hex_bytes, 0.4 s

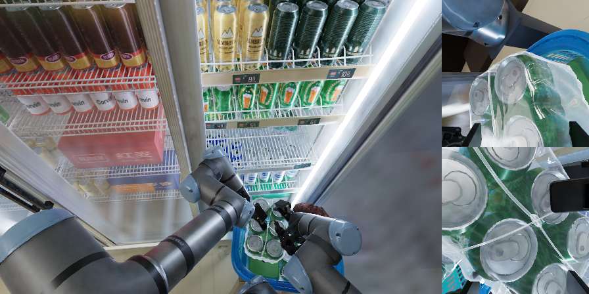R 218 817 288, -23 87 45, -48 -50 72, 88. L 126 820 262, 49 68 -54, -55 72 41, 88. Camera 890, 0 80 60, 100 0 0

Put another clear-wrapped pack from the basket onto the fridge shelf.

7538FF74E7527B57BB00073F76871977D75E786007
